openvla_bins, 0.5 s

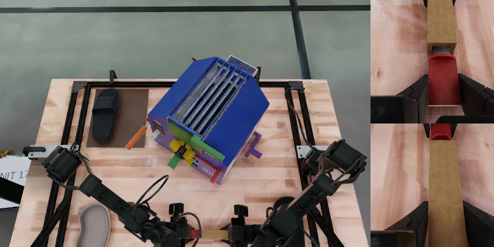R 132 376 931, -69 28 66, 4 -91 42, 28. L 19 375 936, 71 32 62, -3 90 -43, 26. Camera 1020, -1 -43 -90

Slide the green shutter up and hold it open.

127 127 129 128 129 129 160 131 127 127 127 130 125 145
